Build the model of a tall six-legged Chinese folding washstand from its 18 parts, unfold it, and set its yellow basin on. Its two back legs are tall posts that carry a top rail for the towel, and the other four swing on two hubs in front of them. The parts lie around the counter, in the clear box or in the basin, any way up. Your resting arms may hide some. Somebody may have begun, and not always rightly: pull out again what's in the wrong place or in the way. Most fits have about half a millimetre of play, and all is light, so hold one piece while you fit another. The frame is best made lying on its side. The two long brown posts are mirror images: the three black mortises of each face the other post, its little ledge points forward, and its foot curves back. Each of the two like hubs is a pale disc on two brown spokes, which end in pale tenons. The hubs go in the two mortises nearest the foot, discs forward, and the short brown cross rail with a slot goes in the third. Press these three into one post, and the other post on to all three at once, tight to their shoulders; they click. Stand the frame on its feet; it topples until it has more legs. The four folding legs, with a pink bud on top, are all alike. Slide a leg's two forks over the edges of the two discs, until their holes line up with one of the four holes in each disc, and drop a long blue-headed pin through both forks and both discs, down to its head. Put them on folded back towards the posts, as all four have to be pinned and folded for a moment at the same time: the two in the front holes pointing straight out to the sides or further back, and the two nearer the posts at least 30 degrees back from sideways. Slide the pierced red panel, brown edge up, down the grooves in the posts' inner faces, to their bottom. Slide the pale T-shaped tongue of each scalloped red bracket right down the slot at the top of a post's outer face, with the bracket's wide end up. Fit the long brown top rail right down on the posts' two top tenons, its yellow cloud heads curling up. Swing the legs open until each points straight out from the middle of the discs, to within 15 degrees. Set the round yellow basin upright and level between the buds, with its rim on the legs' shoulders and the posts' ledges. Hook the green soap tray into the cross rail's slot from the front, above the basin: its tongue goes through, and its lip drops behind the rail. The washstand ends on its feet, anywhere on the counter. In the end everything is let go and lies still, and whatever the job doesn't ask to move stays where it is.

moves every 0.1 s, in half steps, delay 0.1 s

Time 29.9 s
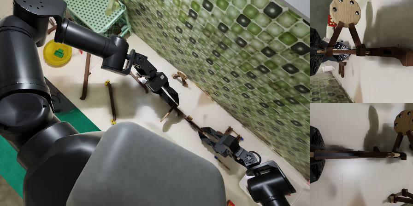C581 R558712245448571548568501573016e590605152 L527685275564548440568501573006e415605320

L497520500
L496524501
L491526502
L490528504502500506495
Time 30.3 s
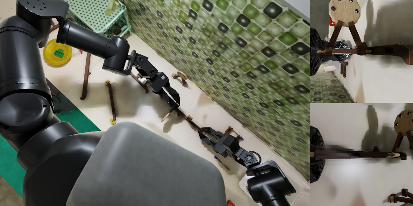C581 R558712245448571548568501573016e590605152 L528685275565546440568500573006e416606320

L488530505504500507495
L487530506504498507495
L485530507504498507495
L485528507502498509495
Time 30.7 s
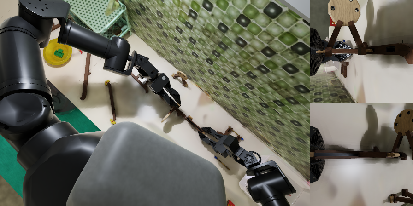C581 R558712245448571548568501573016e590605152 L529685274565546439568499573006e416606320

L485528507502498509495
L485530507504500507495
L484528509504500507495
L484528509504498507495
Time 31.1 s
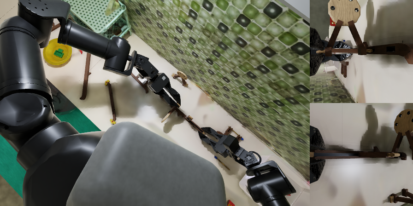C581 R558712245448571548568501573016e590605152 L529685274565546439568499573006e416606320

L484528509502498509495
L484528509502498509495
L484528509502498509495
L484528509504500507495
L484528509504500507495
L484528509504498507495
L491516505
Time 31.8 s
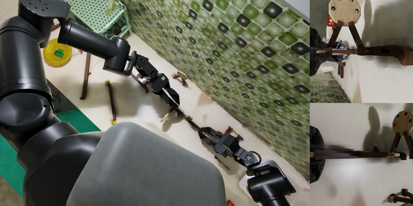C581 R558712245448571548568501573016e590605152 L528687274564548440568500573006e416606320

L491514505
L491514505
L491512505
L491512505
L491512505
L492512507
L492512507
L492512507
L492512507
L492512507
L494512505
L494510505
L494510505
L494510505
L494510505
L494510505
L494510505
L494510505
L494510505
L494510505
L494510505
L494510505
L494512505
L494512505
L495514504
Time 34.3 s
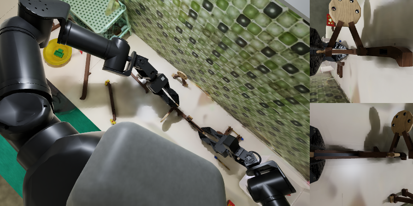C581 R558712245448571548568501573016e590605152 L527687275564548440568500573006e416606320

L495510504
L497506503
L497506503
L497506503
L497506503
L497506503
L497506503
L497506503
L497506503
L497506503
L497506503
L497506503
L498506501
L497506503498500501520
L497506503498500501520
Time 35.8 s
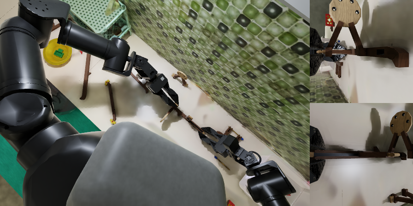C581 R558712245448571548568501573016e590605152 L527688275564549441568500573007e416606320

L500504500500500500516
L500502497500500500507
L500500494
L500500494
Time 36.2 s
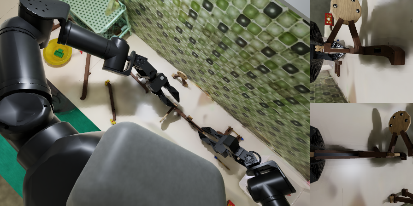C581 R558712245448571548568501573016e590605152 L527689276564549441567500574024e416606320

L499500493
L499500493
L499500493
L499500493
L499500493
L499500493
L499500493
L499500493
L499500493
L499500493
L499500493
L499500493
L499500493
L500500494
L499500493
L499500493
L499498493
L497492497
L493488501
L486478512500500503500
L484466519500498503500
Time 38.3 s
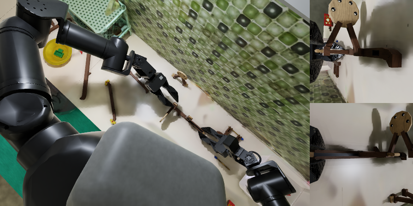C581 R558712245448571548568501573016e590605152 L525689277563550441567502574024e415605320

L494446526498492510507
L498436531497486518507
L515418532498478528516
L523414530497470537513
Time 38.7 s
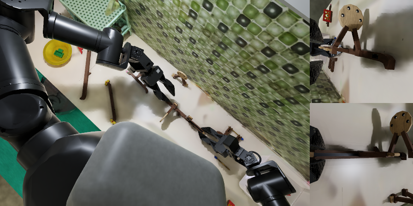C581 R558712245448571548568501573016e590605152 L521683283560559446559513580031e410598320

L533418529502466536520
L533432532503462537515
L532452528504460536520
L536466532505458533514
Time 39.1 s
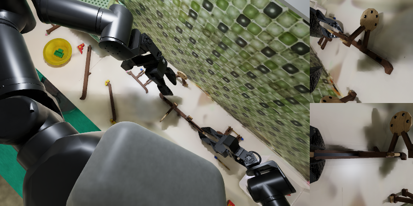C581 R558712245448571548568501573016e590605152 L523673290551577462526528592052e415591323

L533480535506452532518
L533484538508450530513
L529490533508450528511e562480510
L530498535509446526506e558484508
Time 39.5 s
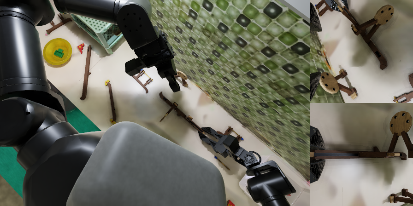C581 R558712245448571548568501573016e590605152 L527671298540590483484525595071e427588326

L523516533512444524500
L522526531514444519500
L517540523513448518500
L517546514512452514500
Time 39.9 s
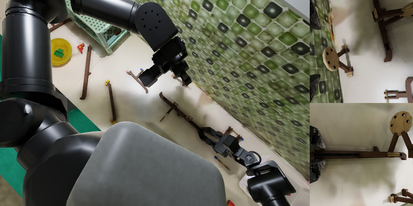C581 R558712245448571548568501573016e590605152 L531675307526596507443510581075e437589327

L515540508511462509500
L511530504508474506500
L509512498504488502500
L506502495
